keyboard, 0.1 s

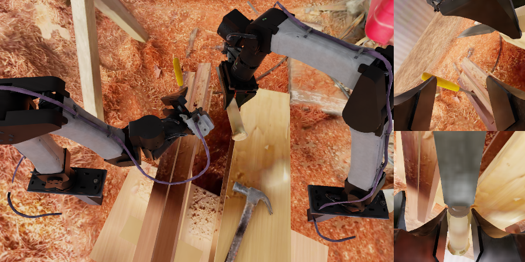R 102 647 407, -27 96 -6, 95 27 15, 30. L -6 624 404, 64 1 77, 56 68 -47, 66. Camera 781, 1 90 44, 100 -1 0

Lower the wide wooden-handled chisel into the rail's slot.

R> x30 L> d5 r3 s10 i2 e3 j4
